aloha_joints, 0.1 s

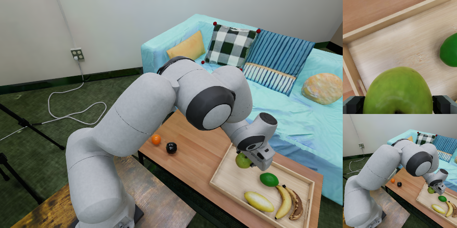R joints -22 44 -4 -108 4 151 33, 557 -272 119, -1 0 -100, -28 -96 1, 73. Camera -42 -296 901, 53 45 -72, 66 -75 2
[-0.390, 0.774, -0.061, -1.878, 0.067, 2.640, 0.573, 0.94]

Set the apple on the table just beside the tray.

[-0.316, 0.577, -0.072, -2.274, 0.128, 2.846, 0.717, 0.88]
